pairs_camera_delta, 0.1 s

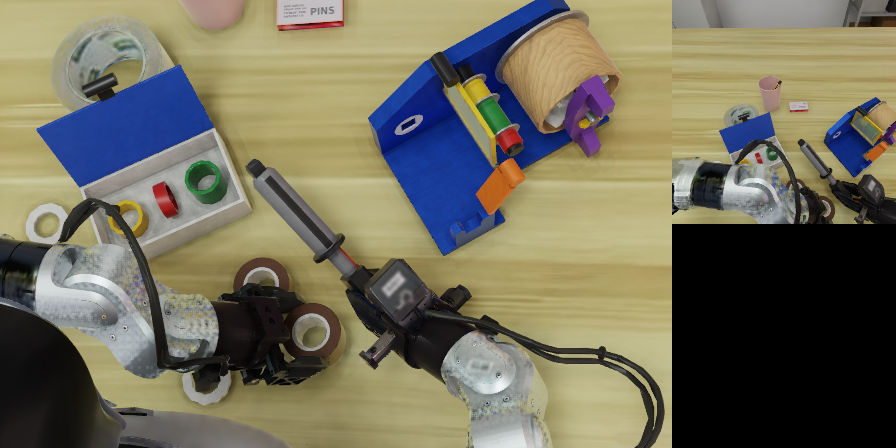R 25 55 849, -57 -39 72, -70 69 -18, 20. L -24 96 842, 62 11 77, 34 85 -39, 52. Camera 877, -14 -30 -94

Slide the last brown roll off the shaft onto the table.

R: position x=+0 y=+0 z=+0 grip=-20 | L: position x=+8 y=+5 z=+6 rotation rx=+3.0 ry=-0.8 rz=+0.2 grip=-6
